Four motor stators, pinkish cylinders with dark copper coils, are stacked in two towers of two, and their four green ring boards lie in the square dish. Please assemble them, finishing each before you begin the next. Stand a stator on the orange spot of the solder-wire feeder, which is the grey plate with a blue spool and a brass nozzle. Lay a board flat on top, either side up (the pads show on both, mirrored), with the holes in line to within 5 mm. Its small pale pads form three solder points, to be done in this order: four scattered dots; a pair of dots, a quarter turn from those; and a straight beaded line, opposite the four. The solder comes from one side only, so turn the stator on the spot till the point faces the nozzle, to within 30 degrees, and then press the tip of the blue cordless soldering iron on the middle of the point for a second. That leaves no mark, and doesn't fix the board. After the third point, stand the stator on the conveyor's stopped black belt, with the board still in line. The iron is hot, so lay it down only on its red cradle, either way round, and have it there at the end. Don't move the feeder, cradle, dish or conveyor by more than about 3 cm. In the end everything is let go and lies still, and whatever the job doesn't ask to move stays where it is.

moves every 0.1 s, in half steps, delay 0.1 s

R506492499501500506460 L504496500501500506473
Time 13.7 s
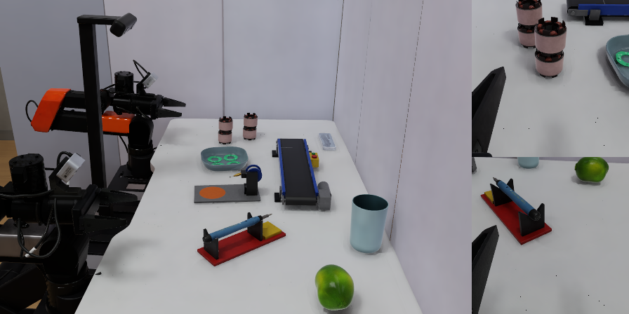C523 R450609446600502498498496400095 L458613610599510496496499400094

R513488499500500515460 L509492501499500513473
R530478498500500526460 L519486498501500523485
R542474497501500532479 L527488497503500532500
R560478498502500536491 L539490499501498539500
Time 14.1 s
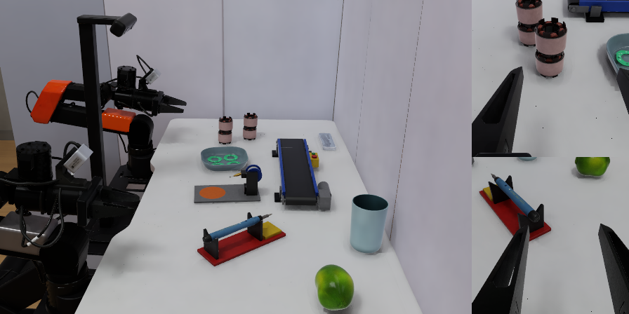C523 R454605445599516498498496400042 L460610610598520496496499400068

R569482499503498538500 L546496500502498540500
R551492498501500528500 L537500500501500532500
R553500501498494525500 L540508498501500532500
R561506511497488528500 L547508497501500532500
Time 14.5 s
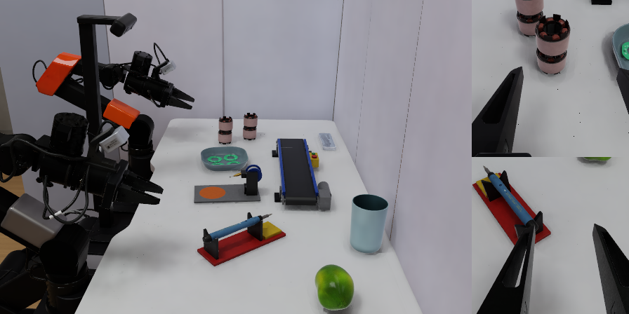C523 R465602445595532499500496400041 L466608609593537497497500400068

R559508505498494527500 L545508503502496530500
R556512520497484523500 L550516511501492534500
R560518529495476524500 L559522505500496537500
R546518522497482519500 L551520507499496529500
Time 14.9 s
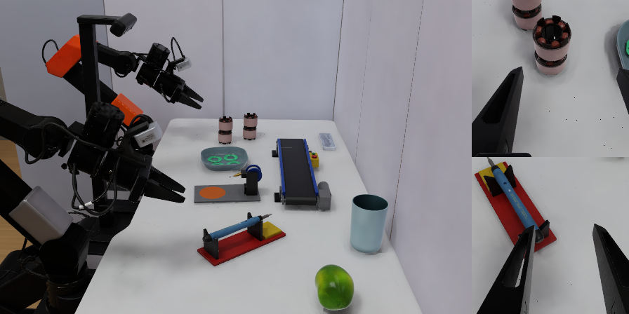C523 R477604449587548507512494401041 L475609610584554499498500400068

R544522527496480517500 L552532510501494532500
R550524535494472518500 L560536514500494537500
R540522528498478516500 L552530510499494529500
R538528527499480513500 L544538512498494527500
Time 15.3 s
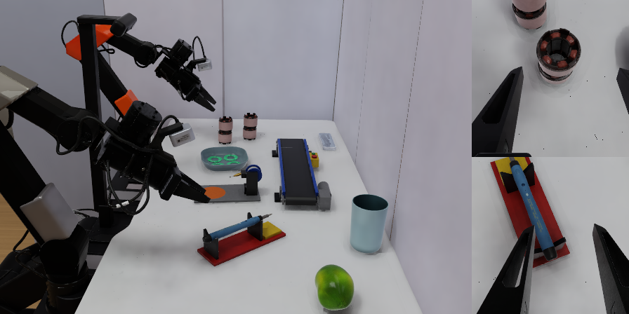C523 R486608454579558518527493404041 L485612611574568501501500400068

R542532537497472514500 L544540512498496527500
R537530530497478514500 L537532510500496520500
R533532527499480513500 L520522507499496513500
R530530531500478511500 L506512504
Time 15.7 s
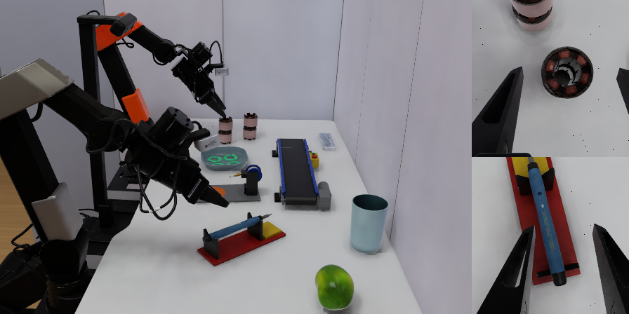C523 R493612459572564528542494409041 L490618613565576501502500400068

R531534528501480513500 L503504503
R522526521499486509500 L503502503
R518520516501490506500
R513520516501490506500
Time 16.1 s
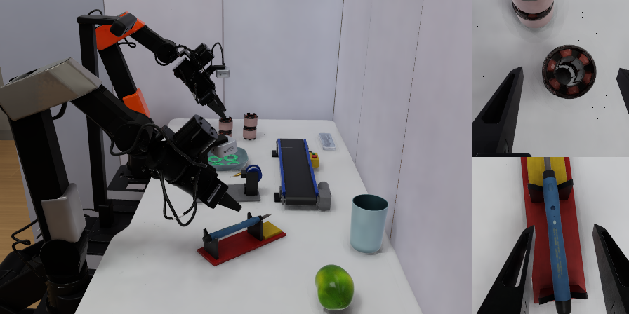C523 R498617464565568535551496414041 L490618613564576502503500400068

R512518512501490506500
R509518511500492504500
R508514509502494504500
R507514510502494504500
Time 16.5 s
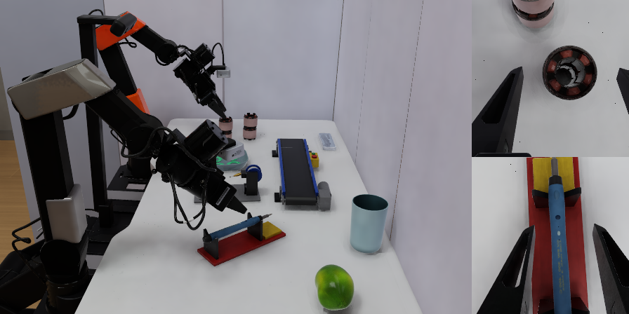C523 R500620465561569538555498416041 L491618613564577502503500400068

R508512509500494504500
R508512509500494504500
R505508507
R499508503
